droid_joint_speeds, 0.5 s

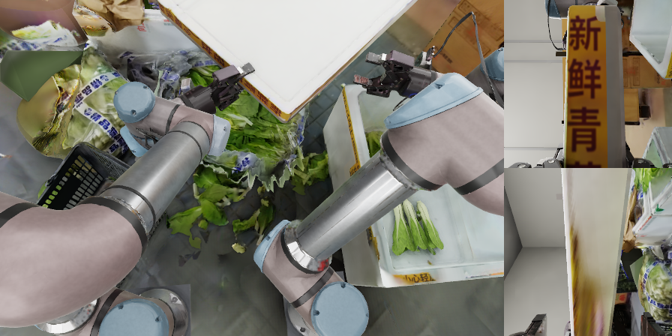R joints 37 -55 85 -30 -32 90, 550 -334 532, 34 94 1, 0 1 -100, 87. L joints 67 -77 119 -41 127 91, 542 -60 536, 50 -86 0, 1 0 -100, 50. Camera 72 3 1272, 31 -7 -95, -8 -100 5

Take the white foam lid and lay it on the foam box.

[0.02, -0.01, 0.02, 0.00, 0.02, 0.00, 0.00, 0.00, 0.00, 0.00, 0.00, 0.00, 0.00, 0.89]
